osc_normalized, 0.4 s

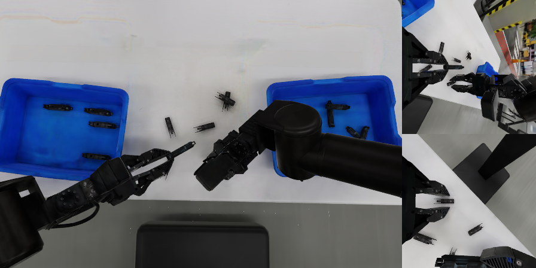R 331 -37 18, -24 25 -94, 72 70 0, 30. L 347 89 116, 40 -68 -61, -86 -51 0, 13. Camera 300 8 851, 14 0 -99, 2 -100 0

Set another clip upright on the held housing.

[0.000, 0.014, 0.005, 0.006, -0.006, -0.001, 1.00, 0.000, 0.000, 0.000, 0.000, 0.000, 0.000, 1.00]
